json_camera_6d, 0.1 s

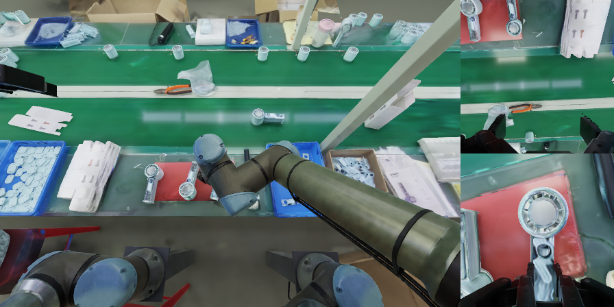R -51 123 709, 0 43 90, 97 21 -10, 24. L -406 -131 378, 2 -6 100, -100 -6 2, 88. Camera 760, 0 -43 -90
{"right": {"position": [-0.051, 0.123, 0.709], "rotation": [0.235, -0.878, 0.417, 0.972, 0.212, -0.101], "gripper": 0.024}, "left": {"position": [-0.406, -0.131, 0.378], "rotation": [-0.060, 0.996, 0.064, -0.998, -0.061, 0.020], "gripper": 0.088}}

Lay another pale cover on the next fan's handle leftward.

{"right": {"position": [-0.044, 0.119, 0.698], "rotation": [0.264, -0.871, 0.414, 0.965, 0.238, -0.114], "gripper": 0.042}, "left": {"position": [-0.406, -0.131, 0.378], "rotation": [-0.060, 0.996, 0.064, -0.998, -0.061, 0.020], "gripper": 0.088}}
